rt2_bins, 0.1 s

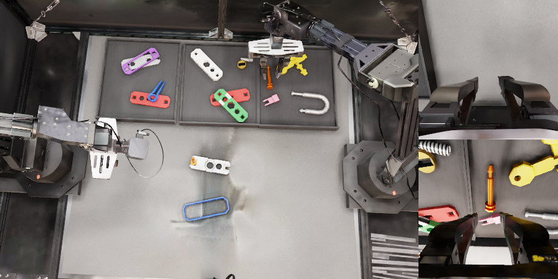R 282 -154 58, -36 -2 -93, 6 -100 0, 29. L 12 274 100, 0 0 -100, -100 0 0, 26. Camera -164 10 1061, 23 1 -97, 5 -100 0

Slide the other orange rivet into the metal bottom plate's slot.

0 129 128 126 128 131 128 107 128 128 128 128 128 128 127
